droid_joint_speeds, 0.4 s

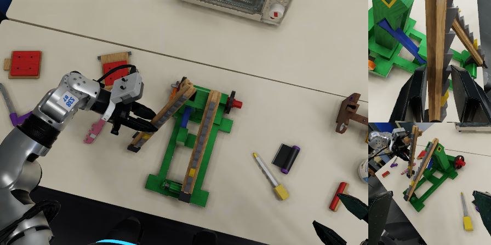R joints 32 -82 -55 10 78 41 82, 205 -273 219, 52 81 -25, 67 -58 -46, 81. L joints -74 58 -52 23 -57 39 -68, 310 64 110, -6 -88 -48, -90 -17 41, 24. Camera 143 -40 808, 25 6 -97, 23 -97 0

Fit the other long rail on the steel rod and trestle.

[0.00, 0.00, 0.00, 0.00, 0.00, 0.00, 0.00, 0.00, 0.11, -0.26, 0.14, 0.28, -0.39, 0.23, 0.05, 1.00]
